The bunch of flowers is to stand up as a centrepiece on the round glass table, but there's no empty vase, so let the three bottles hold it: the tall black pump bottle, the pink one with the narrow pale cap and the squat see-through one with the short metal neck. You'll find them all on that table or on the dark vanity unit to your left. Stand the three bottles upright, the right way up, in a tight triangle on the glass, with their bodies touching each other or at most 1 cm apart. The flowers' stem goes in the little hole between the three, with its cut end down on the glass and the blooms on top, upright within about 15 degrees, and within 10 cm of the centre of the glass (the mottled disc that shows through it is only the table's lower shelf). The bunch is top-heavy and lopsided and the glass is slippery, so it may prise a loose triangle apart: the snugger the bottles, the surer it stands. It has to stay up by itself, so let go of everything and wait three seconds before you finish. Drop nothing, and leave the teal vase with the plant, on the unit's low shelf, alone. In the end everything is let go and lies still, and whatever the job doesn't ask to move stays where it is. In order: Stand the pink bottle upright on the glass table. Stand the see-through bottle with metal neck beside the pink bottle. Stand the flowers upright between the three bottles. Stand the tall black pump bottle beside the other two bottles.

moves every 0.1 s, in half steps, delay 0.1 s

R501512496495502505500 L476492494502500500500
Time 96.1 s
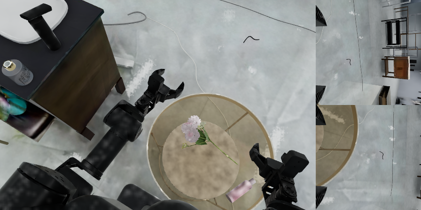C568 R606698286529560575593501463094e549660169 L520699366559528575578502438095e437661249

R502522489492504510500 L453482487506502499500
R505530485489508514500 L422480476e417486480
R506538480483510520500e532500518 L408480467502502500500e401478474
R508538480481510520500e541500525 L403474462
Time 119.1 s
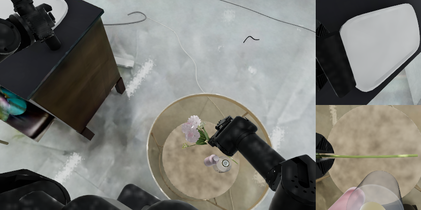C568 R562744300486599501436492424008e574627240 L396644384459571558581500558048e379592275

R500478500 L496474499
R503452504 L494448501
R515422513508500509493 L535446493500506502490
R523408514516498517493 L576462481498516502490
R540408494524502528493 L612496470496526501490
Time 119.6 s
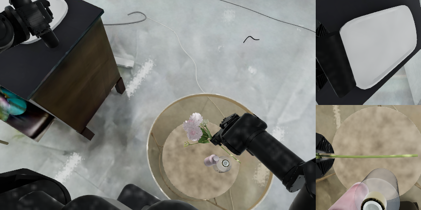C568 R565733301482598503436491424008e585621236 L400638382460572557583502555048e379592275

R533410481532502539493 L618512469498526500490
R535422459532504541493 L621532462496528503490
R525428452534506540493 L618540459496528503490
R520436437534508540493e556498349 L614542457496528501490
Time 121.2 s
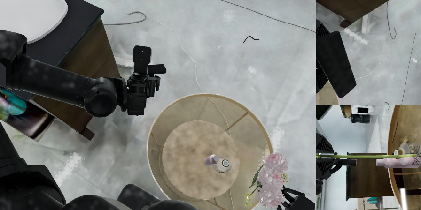C568 R584683257434523572426500433008e615609162 L493672345510576565599501484048e409591305

L603552441502522498490
L603552441502522498490
L600552440502522500490
L603548441502520498490e607534514
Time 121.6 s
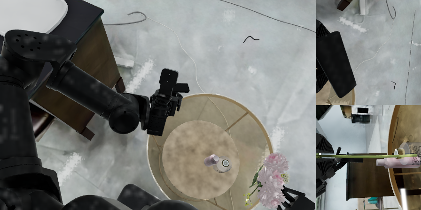C568 R584683257434523572426500433008e615609162 L514683333522575563594500467048e429597312

L603548441504520497490e607534506
L600550440504522499490
L598552438504520499490
L600550438504520497490
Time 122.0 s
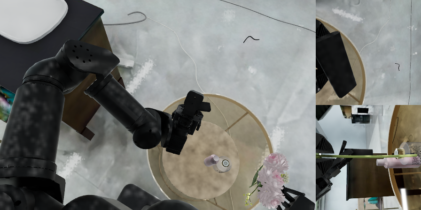C568 R584683257434522572426500433008e615609162 L535693320532573560588499453048e450605313

L600550436504520497490
L596554437504518499490
L595556435504518499490
L583560435504516499490
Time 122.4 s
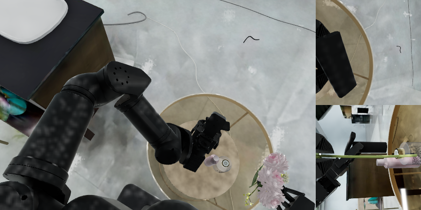C568 R584683257434522572426500433008e615609162 L555704306541572556581500441048e468615306

L571564437504514499490
L536564454502508500490e517568450
L506558470e490566459
L492536491
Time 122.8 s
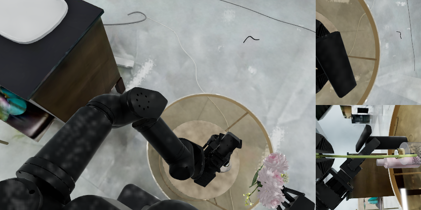C568 R584683257434522572426500433008e615609162 L567717295547570553575500434048e477626296

L500510498
L509494502
L506494501
L506494501
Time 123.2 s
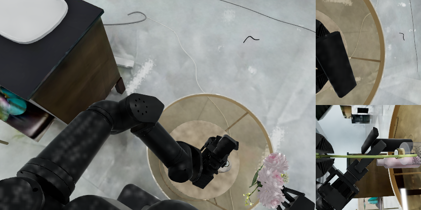C568 R584683257434522572426500433008e615609162 L566720294546571554576500435048e476630294

L504496501
L504496501
L504496501
L505494503
L505494503
L504496501
L504496501
L504496501
L504496501
L504496501
L502496502
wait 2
L500502498
L500506492
L497510484
L494514481e487528484
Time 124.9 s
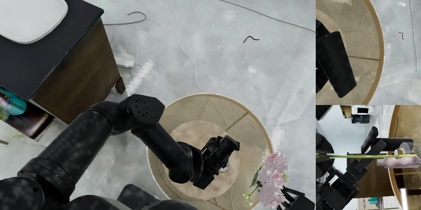C568 R584683257434522572426500433008e615609162 L566720293546571554576500435048e476631293

L494514481e482530483
L492516481
L493510485
L498508488
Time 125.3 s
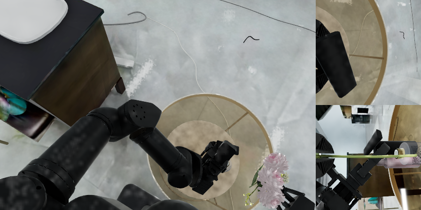C568 R584683257434522572426500433008e615609162 L566722289546571554576500435048e474635291

L499504494498498502520e490514492
L497504496498500502520e489512494
L494504501498498500518
L491506498500500502508
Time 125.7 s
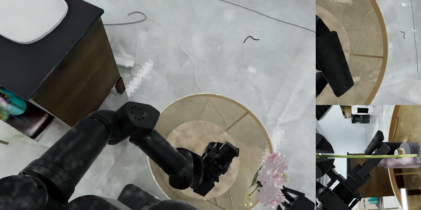C568 R584683257434522572426500433008e615609162 L566722288546571554576500435062e474637290

L495506497
L496506499
L493506497
L493506497
L493506497
L494506499
L482486483
L473464468
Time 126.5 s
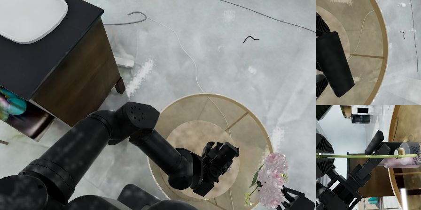C568 R584683257434522572426500433008e615608162 L566722288546571554576501435067e473636290

R497488507502512502493 L464434462496504499500
R494476513504524501493 L457414466492506500500e452472544
R487464515507532503493 L453428487490522492507e418460559
R483456518507540505493 L454450503489540484507
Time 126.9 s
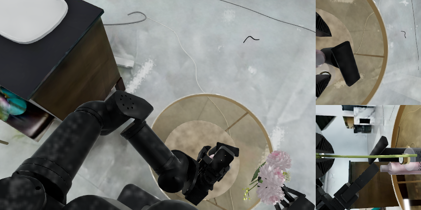C568 R584680260444520581418501443008e614606160 L558709281549572549572497431067e465632297

R479450518507544505493 L433492513499542484514
R477446519507546505493 L433512503508540478510
R475446519509544504493 L420536487514538479515
R475450517509544504493 L415542484519538480511
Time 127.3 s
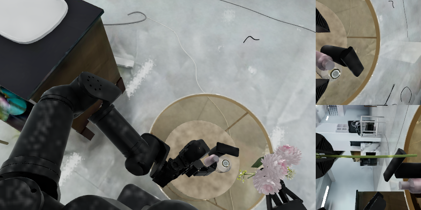C568 R582670265475514596403502474008e614602155 L548705281573561531546489412081e445625305

R474456515509546504493 L414548476517536484512
R469460516511546504493 L415546480517534484508
R459488522513546504493 L431538481516528489500
R452514528513548502493 L441534489513520493500
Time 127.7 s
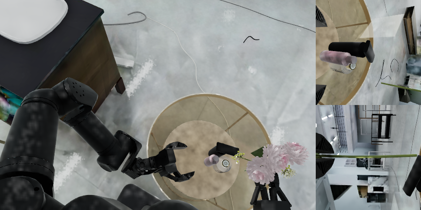C568 R578662269511507599401502511008e612608158 L533711276588545516520497402094e432627302

R451556532509532502493 L470514492505510495500
R456586535505514503493e444612548 L484512501
R475588527e450580528 L498504498
R483568520 L498504500
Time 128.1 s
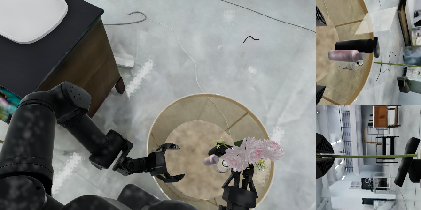C568 R569674275530502595405500530008e605629169 L528714275590542512513500401095e429628301

R494534509
R498508502
hold
hold
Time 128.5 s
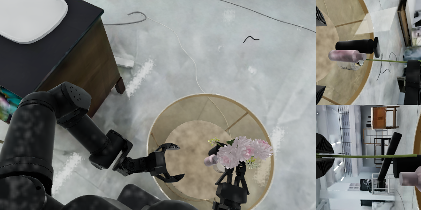C568 R568681277531502595405500531008e601635171 L528714275590542512513500401095e429628301

hold
R497498507
R494500511498498500493
R494500511
R496502509
R494508509
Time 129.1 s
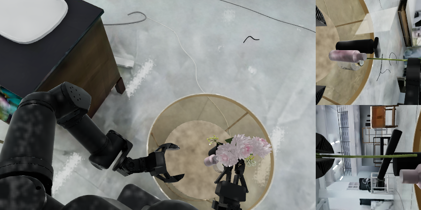C568 R567681279530503595405500530008e601636172 L528714275590542512513500401095e429628301

R494508509
R493510507
R493512507
R493512505
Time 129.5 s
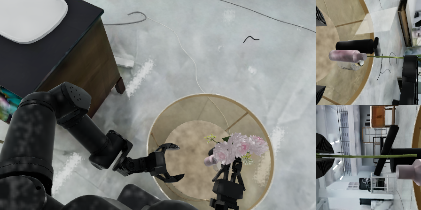C568 R565683280530503595405500530008e600638173 L528714275590542512513500401095e429628301

R495512505
R494512503
R496510503
R498512500
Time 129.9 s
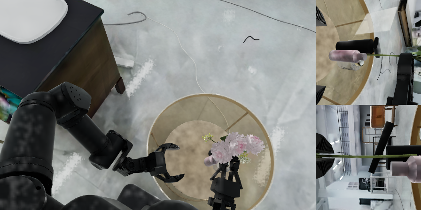C568 R564685281530503595405500530008e598639175 L528714275590542512513500401095e429628301

R498514500
R498514500
R498514500
R500514500
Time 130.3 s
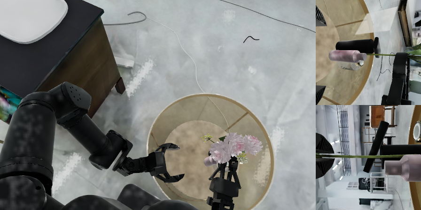C568 R564688281530503595405500530008e597641175 L528714275590542512513500401095e429628301

R500512500
R500514500
R498514498
R498514498
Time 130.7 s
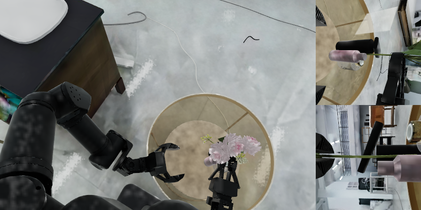C568 R564690281530503595405500530008e596642176 L528714275590542512513500401095e429628301

R500514500
R500514500
R500512500
R498514500
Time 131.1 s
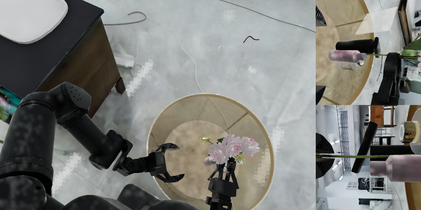C568 R564693281530503595405500530008e594643176 L528714275590542512513500401095e429628301

R500514500
R500514498
R500514498
R498514500
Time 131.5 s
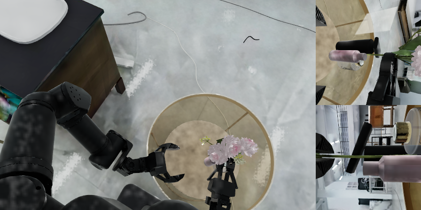C568 R564696281530503595405500530008e593644177 L528714275590542512513500401095e429628301

R500512500
R500512500
R500514498
R498514498
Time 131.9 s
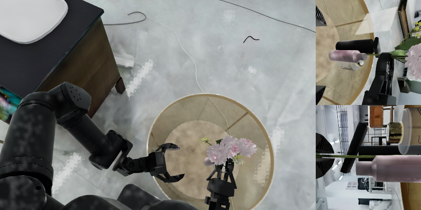C568 R564698281530503595405500530008e591646177 L528714275590542512513500401095e429628301

R500514500
R500514500
R500514500
R500514500
